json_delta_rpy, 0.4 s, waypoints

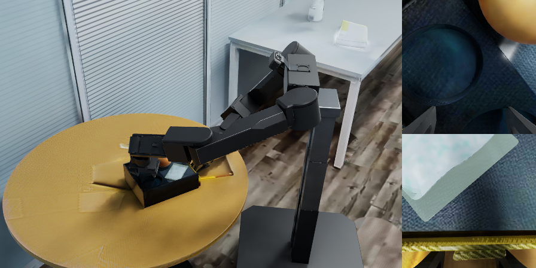R 405 82 18, 46 35 -81, 61 -79 0, 46. L 568 218 85, 1 -28 -96, -100 0 -1, 64. Camera 161 1562 1229, 11 -82 -56, -99 -14 0

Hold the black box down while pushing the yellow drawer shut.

{"right": {"position": {"x": 12.2, "y": 10.0, "z": 9.3}, "rotation": {"roll": 0.8, "pitch": -0.8, "yaw": -0.1}}, "left": {"position": {"x": -4.8, "y": -0.3, "z": -9.0}, "rotation": {"roll": 0.5, "pitch": 1.0, "yaw": -0.3}}}
